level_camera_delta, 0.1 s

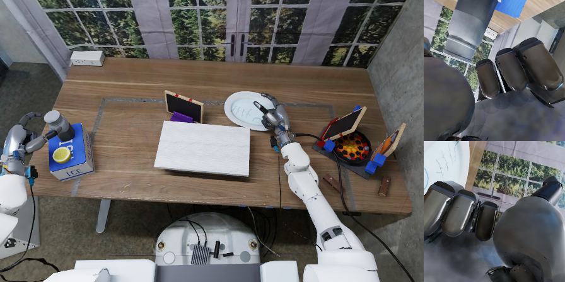R 188 850 668, -87 -9 48, -37 -53 -76, 95, tips -71 -105 234, -75 -221 233, -25 -143 134, -4 -144 128, 9 -151 122. L -540 781 507, 43 60 68, -85 1 53, 80, tips -94 113 225, -97 208 223, -40 140 131, -21 144 128, -4 149 121. Camera 986, 1 86 50, 100 -1 0

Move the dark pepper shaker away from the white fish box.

L493505500499499501499
